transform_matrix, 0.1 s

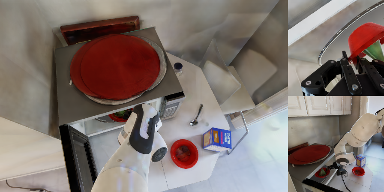R 658 177 136, 75 32 -58, 0 88 48, 18. Camera 344 131 923, 45 -3 -89, -7 -100 0
matrix: -0.665 -0.003 0.747 0.658 0.355 0.879 0.319 0.177 -0.658 0.477 -0.583 0.136; gripper: 0.018

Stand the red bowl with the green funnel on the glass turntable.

matrix: -0.644 0.070 0.762 0.685 0.400 0.880 0.257 0.170 -0.652 0.470 -0.594 0.124; gripper: 0.000
